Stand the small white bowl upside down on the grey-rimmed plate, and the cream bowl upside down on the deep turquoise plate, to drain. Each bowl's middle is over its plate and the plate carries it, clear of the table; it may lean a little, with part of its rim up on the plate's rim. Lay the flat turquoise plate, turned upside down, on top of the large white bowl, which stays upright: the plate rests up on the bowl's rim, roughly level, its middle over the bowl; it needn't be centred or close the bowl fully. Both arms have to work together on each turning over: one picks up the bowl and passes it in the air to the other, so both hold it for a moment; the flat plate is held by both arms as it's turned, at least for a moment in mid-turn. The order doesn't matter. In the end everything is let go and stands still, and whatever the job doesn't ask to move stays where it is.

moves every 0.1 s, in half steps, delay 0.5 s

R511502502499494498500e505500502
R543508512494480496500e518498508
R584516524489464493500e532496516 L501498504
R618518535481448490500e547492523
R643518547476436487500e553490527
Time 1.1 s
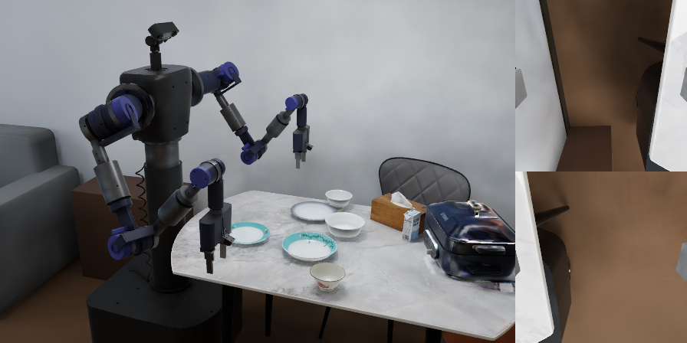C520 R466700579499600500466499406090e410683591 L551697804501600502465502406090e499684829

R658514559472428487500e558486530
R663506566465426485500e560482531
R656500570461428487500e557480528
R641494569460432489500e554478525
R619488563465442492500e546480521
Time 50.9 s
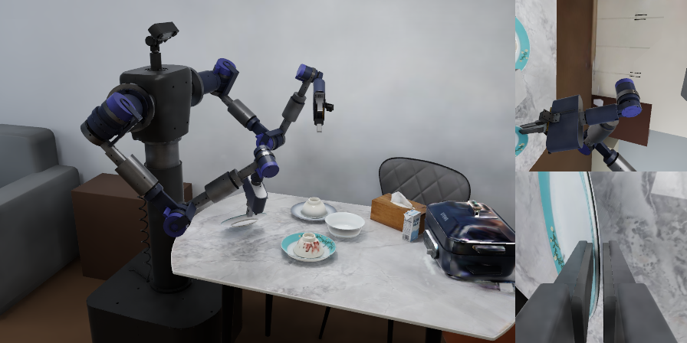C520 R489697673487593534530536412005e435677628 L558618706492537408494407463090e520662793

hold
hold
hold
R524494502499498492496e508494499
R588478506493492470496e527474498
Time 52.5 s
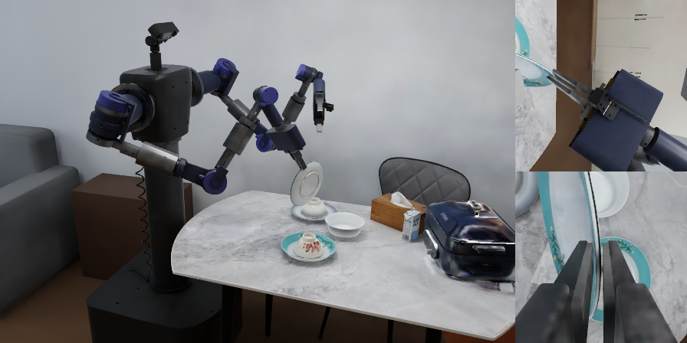C520 R542655676551586501550471418005e460651635 L558618706492537408494407463090e520662793

L516534498504498528500e500504504
L529564498507494553500e495510510
L535590498510490573500e493516515
L534610500513488587500e491518516
L529620504513488598500e490520519
L522620507512488602500e491520521
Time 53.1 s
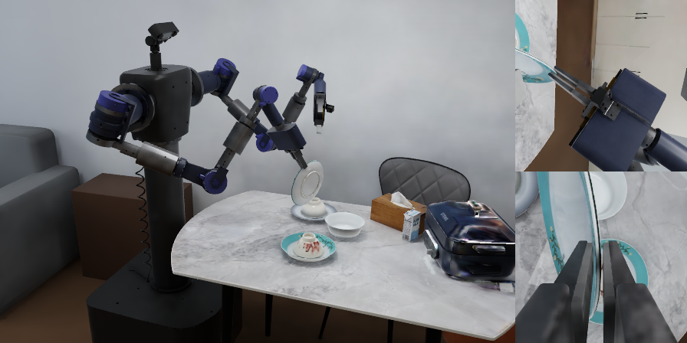C520 R542655676551586501550471418005e460651635 L559621705488538408503408462090e519662794

L512616508514490601500e490518519
L503604509511492594500e492516518
L497584510508492580500e491514516
L495564508507496559500e492512512
L497536503504498535500e498504505
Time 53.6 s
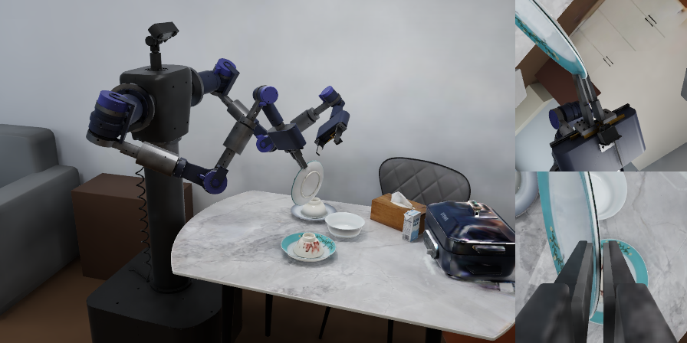C520 R542655676551586501550471418005e460651635 L567651706468530410575449457090e517666797

L501510502502498512500e499502503
hold
hold
hold
hold
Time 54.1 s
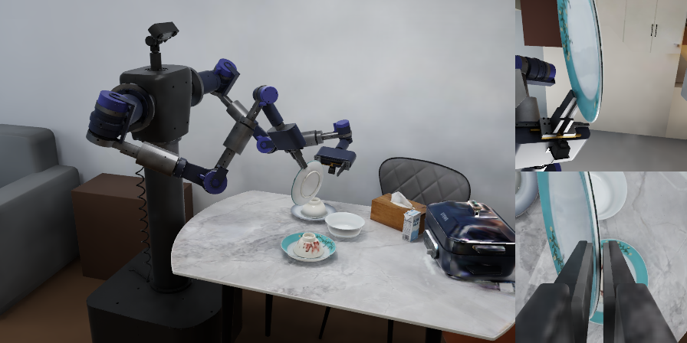C520 R542655676551586501550471418005e460651635 L566672708459513410591510460090e515670801

L494500489497498499460
L488502479497494499460
L490502485500496500463
L493502486500498500479
Re494504519 L493502481499498498493
Re493504522 L492504484
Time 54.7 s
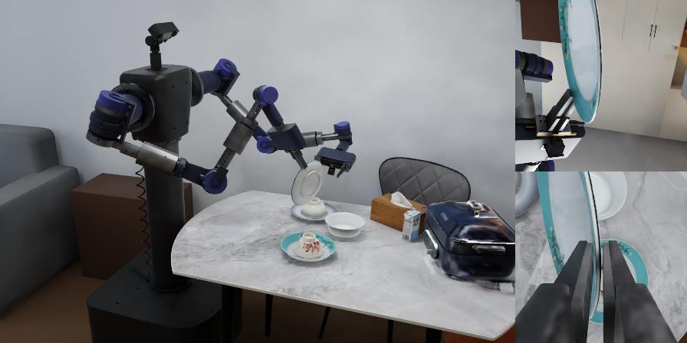C520 R542655676551586501550471418005e460651635 L567671708461512409592510462071e514670801

L493502486
L493502486
L495502487
L497502491
L497500491
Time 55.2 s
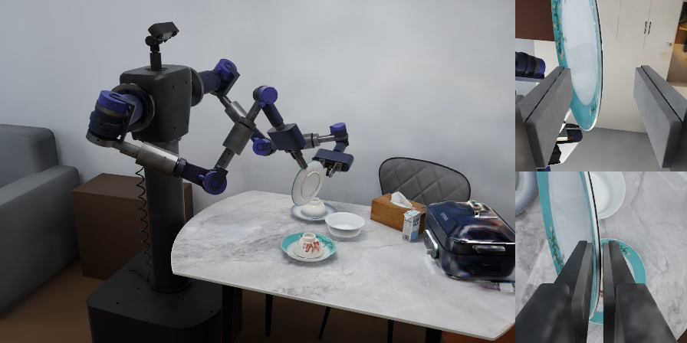C520 R542655676551586501550471418005e460652636 L564672703463512408593509464035e511672799

L495500491
Re495502517 L495502491
Re495502517 L497502492
L498500494
L498500494
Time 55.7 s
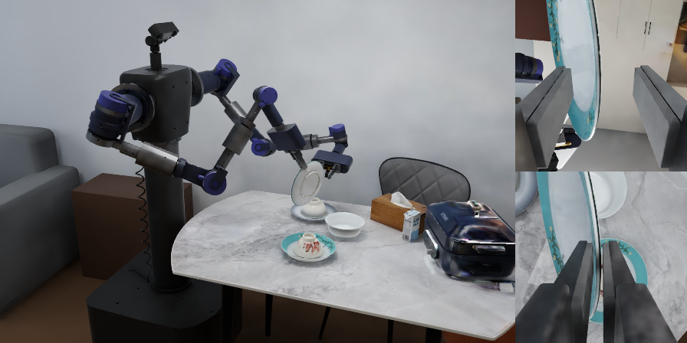C520 R542655676551586501550471418005e459652637 L563672700463512408593509464035e510673798

L497502492
L499502496500500500466
L500500500500500500466
L500500500500500500485
L500500500500500500495
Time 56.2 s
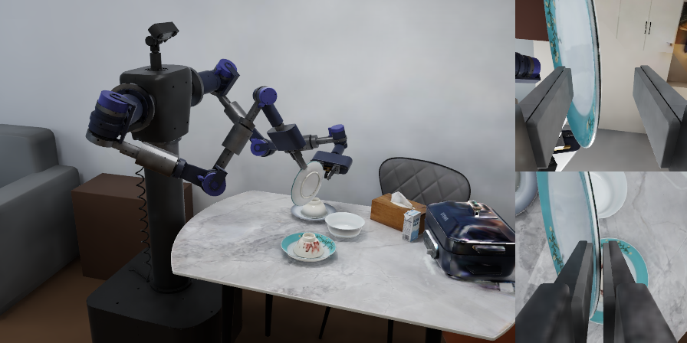C520 R542655676551586501550471418005e459653638 L562672698463512408593509464035e509673797

L500500500500500500495
L500500500500500500495
R499500503494500496496 L501500497496500495495
R497500503491500493496 L503500497493500492495
R497500503493500492496 L503500497493500492495
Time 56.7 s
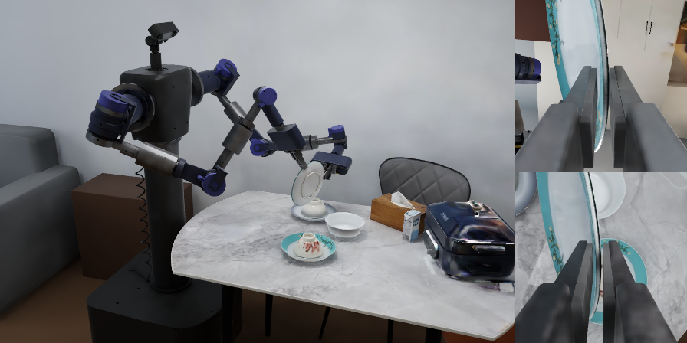C520 R542655676551586500549471418005e458653639 L562673698463512408593508463006e509673796

R497500503493500492496 L503500497493500492495
R497502503493500492496 L502500499491500493495
R497500503493500492496 L502500499491500493495
R497500503493502492496 L503500497493500492495
R497500503493502492496e489510510 L503498497493500492495
R497500503493500494496e489510510 L503500497493500494495
R497502503493500494496 L503500497493500494495
